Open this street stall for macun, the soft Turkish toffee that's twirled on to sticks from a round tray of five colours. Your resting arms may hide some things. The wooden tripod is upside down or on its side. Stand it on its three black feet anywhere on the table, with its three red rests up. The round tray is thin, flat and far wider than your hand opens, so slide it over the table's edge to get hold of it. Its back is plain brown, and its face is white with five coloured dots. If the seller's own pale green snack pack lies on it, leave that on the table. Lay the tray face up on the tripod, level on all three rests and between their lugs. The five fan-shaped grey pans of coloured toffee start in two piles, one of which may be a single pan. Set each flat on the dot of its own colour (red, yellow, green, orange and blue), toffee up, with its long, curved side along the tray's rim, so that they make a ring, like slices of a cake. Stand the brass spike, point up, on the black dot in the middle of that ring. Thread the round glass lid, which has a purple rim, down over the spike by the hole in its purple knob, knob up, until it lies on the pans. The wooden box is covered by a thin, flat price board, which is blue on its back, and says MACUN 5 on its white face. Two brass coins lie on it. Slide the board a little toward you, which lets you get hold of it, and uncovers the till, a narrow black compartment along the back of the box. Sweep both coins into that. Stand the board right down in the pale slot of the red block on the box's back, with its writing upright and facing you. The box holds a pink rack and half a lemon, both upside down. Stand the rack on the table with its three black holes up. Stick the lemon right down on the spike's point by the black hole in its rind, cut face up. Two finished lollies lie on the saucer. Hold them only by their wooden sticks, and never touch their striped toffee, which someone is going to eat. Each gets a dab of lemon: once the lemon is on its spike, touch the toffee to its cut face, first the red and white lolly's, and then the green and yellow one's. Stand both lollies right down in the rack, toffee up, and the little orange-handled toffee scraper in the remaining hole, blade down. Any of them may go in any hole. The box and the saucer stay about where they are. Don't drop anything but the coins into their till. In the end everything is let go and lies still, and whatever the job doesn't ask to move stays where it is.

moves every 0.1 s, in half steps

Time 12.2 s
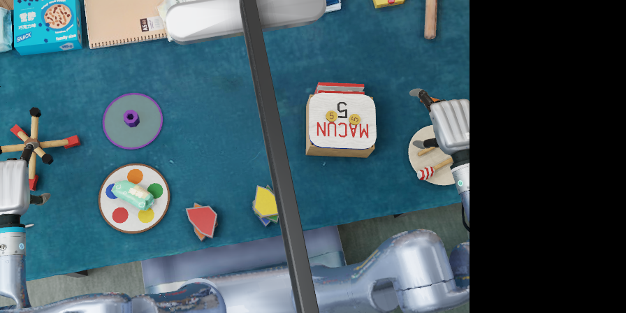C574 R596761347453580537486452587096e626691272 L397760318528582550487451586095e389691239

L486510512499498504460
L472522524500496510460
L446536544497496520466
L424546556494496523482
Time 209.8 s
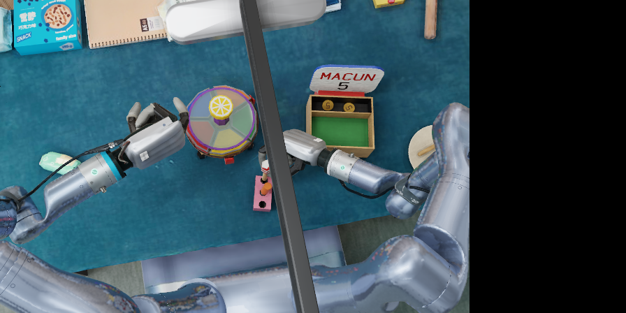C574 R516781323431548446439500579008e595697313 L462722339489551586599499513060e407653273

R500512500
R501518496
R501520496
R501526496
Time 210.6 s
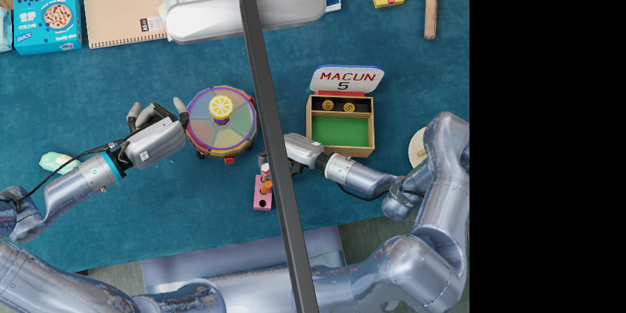C574 R516789323431548446439500579008e594703312 L462722339489551586599499513060e407653273

R501504496
hold
hold
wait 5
R500502500500500500521
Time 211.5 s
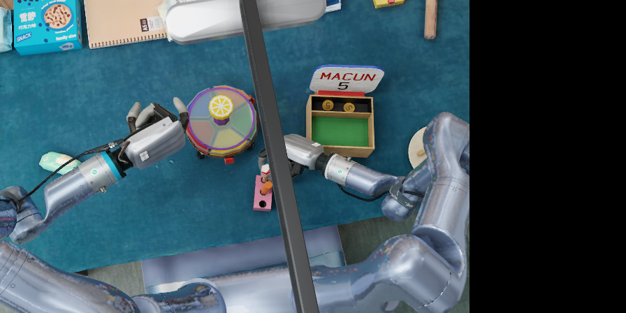C574 R516790323431548446439501579008e594703312 L462722339489551586599499513060e407653273

R500502500500500500521
R500500500500500500512
R500500502500500500505
hold
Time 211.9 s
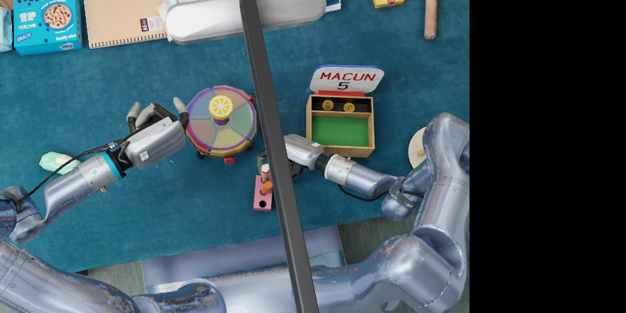C574 R516790323431548446438501579018e594704312 L462722339489551586599499513060e407653273

hold
hold
R509492508
R518486515
R535476524503502494500
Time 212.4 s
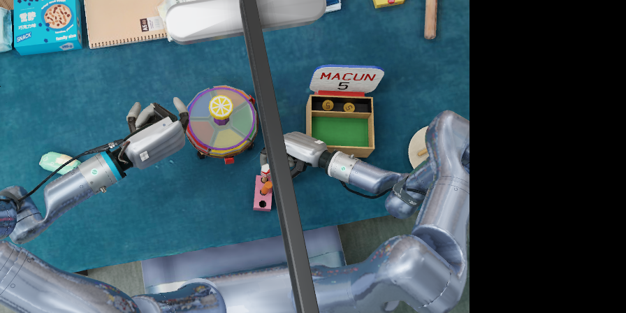C574 R518788324431547445439501579018e594702312 L462722339489551586599499513060e407653273

R542468527505502493500
R562456527511504480500
R577448523518508466500
R595450526516512466500
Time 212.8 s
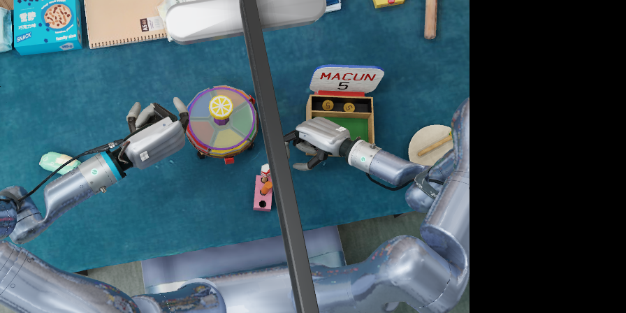C574 R532779329439564454442503581018e599684311 L462722339489551586599499513061e407653273

R606460524515510470500
R619474526517508470500
R623480527517506472500
R630490526516504476500
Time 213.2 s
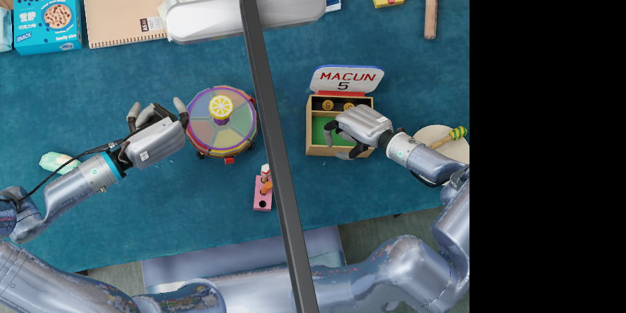C574 R556774335451580465446505584018e604671305 L462722339489551586599499513061e407653273

R631496528516504478500
R634504524516504478500
R632508526515502480500
R632518524513502484500
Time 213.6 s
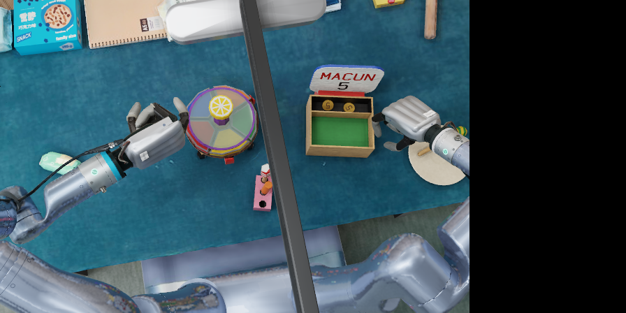C574 R580774339462589474449503586018e609670301 L462722339489551586599499513061e407653273

R630524522512502486500
R627532517512502486500e535558471
R627538519512502486500
R615550517511504486500
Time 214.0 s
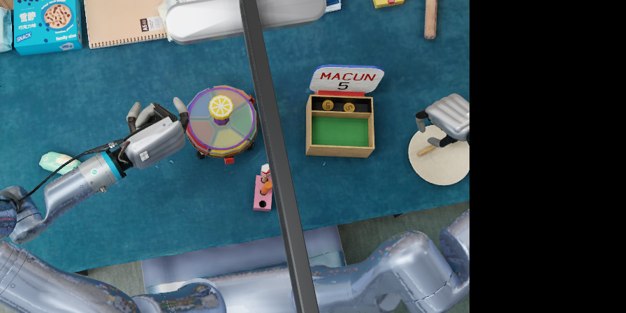C574 R611782344472595483451501587018e616684295 L462722339489551586599499513061e407653273

R603560513508506487500
R568556507506506491500
R542548503504506490500
R518528501503504496500
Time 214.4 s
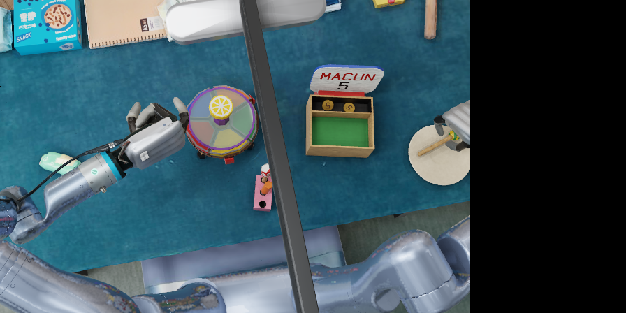C574 R623793345478597487454501589018e617698290 L462722339489551586599499513061e407653273

R508508501
hold
R501496504
R502496502
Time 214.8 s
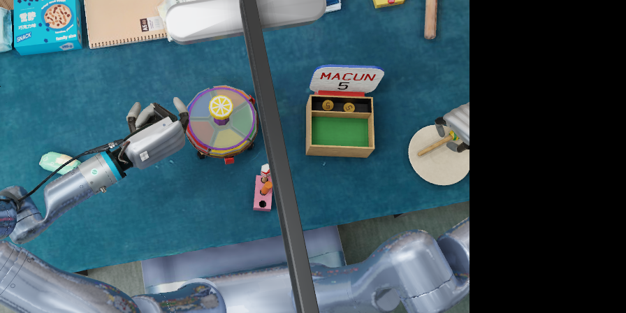C574 R624793345478597487455501589018e618700289 L462722339489551586599499513061e407653273

hold
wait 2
R498512502
R496524499500502500500
R492530497
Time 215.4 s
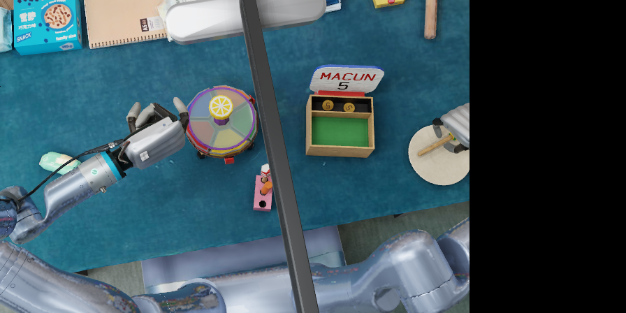C574 R623796345478597488455501589018e617702289 L462722339489551586599499513061e407653273

R496530497
R496524497
R498520498
R502510500
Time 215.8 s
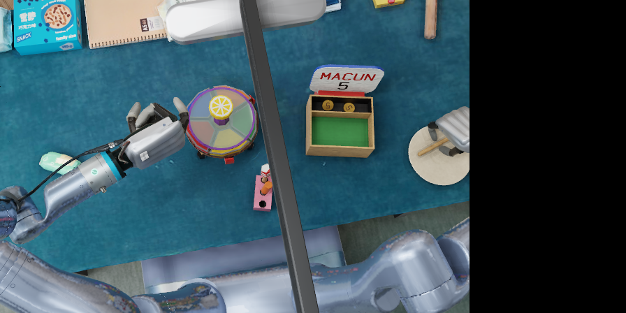C574 R622800345478597488455501589018e616706288 L462722339489551586599499513061e407653273

R502506500
R502502500500502500478
R502502500500502500478
R502502498500502500495
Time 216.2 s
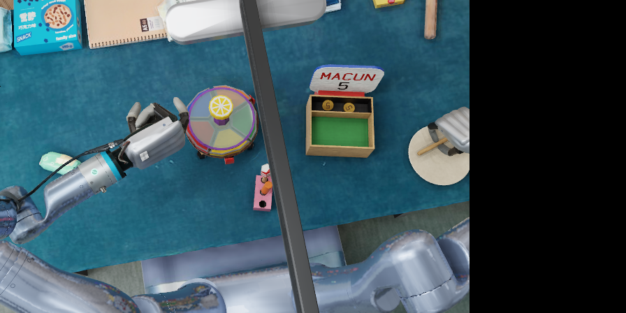C574 R621801345477597488455501589009e616706288 L462722339489551586599499513061e407653273

R504502499500500500495
R504502501500500500495
R500492498
R498480498
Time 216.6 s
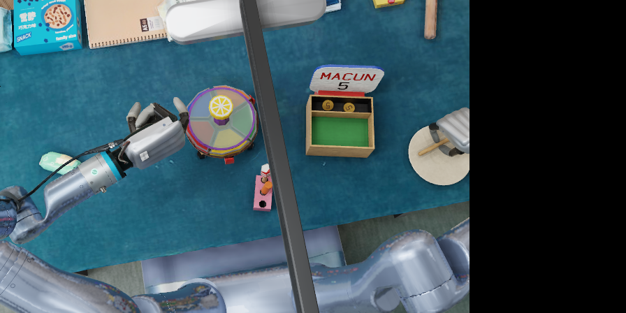C574 R622800345477597488456501590009e616706288 L462722339489551586599499513061e407653273

R500468502
R499464504
R500478502
R500492502
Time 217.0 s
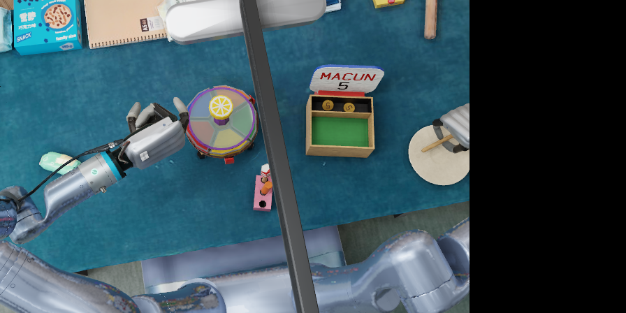C574 R622795345477597488456500590009e618699290 L462722339489551586599499513061e407653273

hold
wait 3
R490482500502498502495
R479464503505496507495
R446440505512492512495
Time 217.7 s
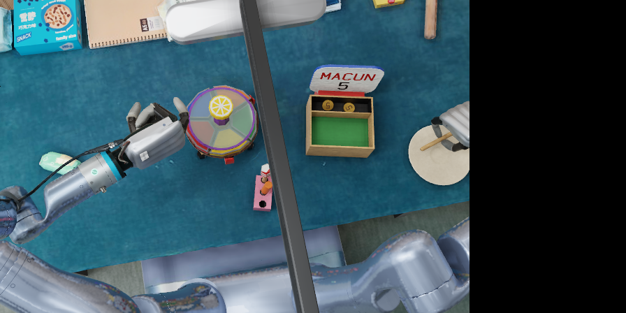C574 R620791345475596489454498589009e618697290 L462722339489551586599499513061e407653273

R416428504514488514495
R390426504513484516495
R380432502514482514495
R372440499512482514495
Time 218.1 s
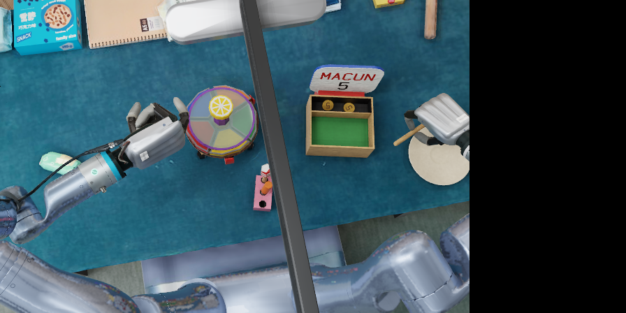C574 R596776345467594496444484581009e617684294 L462722339489551586599499513061e407653273

R370442499510482514495
R368446498510482514495
R368450498510482512495
R367454496508482512495
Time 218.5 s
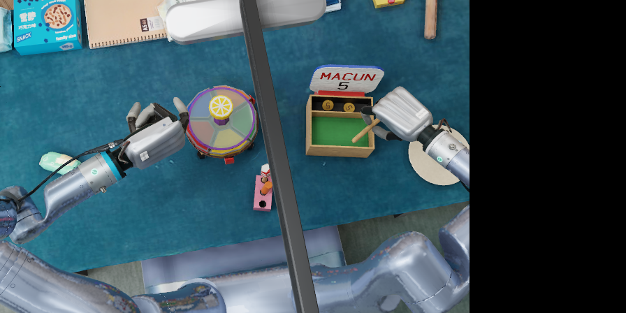C574 R569765344460592499435473571009e613678299 L462722339489551586599499513061e407653273

R369456496506480511495
R369460496506480511495
R369462496509482510495
R365466494507482509495
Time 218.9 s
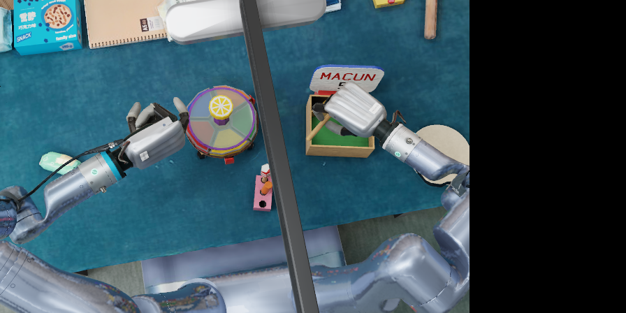C574 R542756344454589499428464559009e607676304 L462722339489551586599499513061e407653273

R364466492505482509495
R362468491505482509495e464510533
R362470491504480511495e458516534
R362474491502480511495
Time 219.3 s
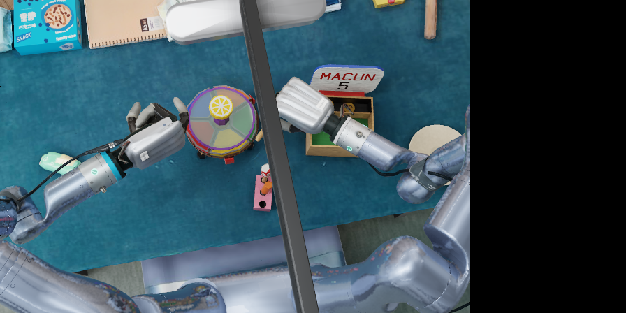C574 R514749342449586496424456547009e598678312 L462722339489551586599499513061e407653273

R362476491505480509495
R376482492503484507495
R390486494501486506495
R422504495499492506495
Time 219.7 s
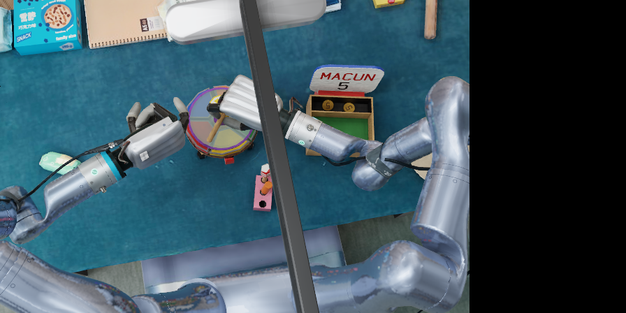C574 R490745341445583493421451538009e586682318 L462722339489551586599499513061e407653273

R450518496497496504495
R478530498
R492530499
R500528498
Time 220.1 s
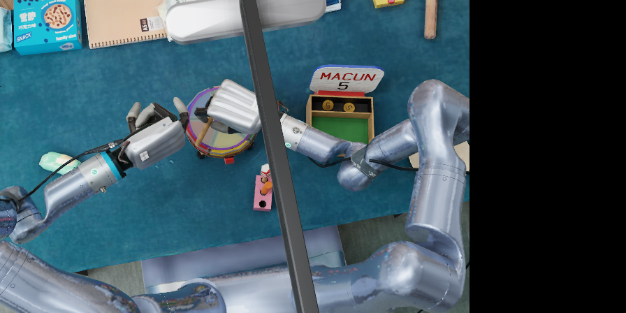C574 R485750341444583491421451537009e582687320 L462722339489551586599499513061e407653273

R500522500
R500512500
R502512498
R504512499
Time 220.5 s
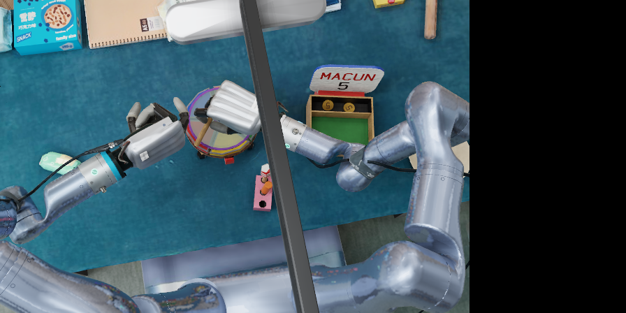C574 R485751341443582492422450537009e581689320 L462722339489551586599499513061e407653273

R505512497
R503510496
R502510498
R504510499
R502510498
R502512498
R504510499
R502510498
R502510498
R504510499
R504502499
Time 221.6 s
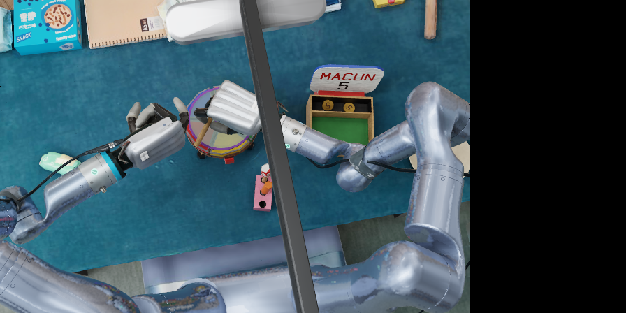C574 R485751341443582492422450537009e582689320 L462722339489551586599499513061e407653273

R502492498
R502482498
R500472500
R500484502
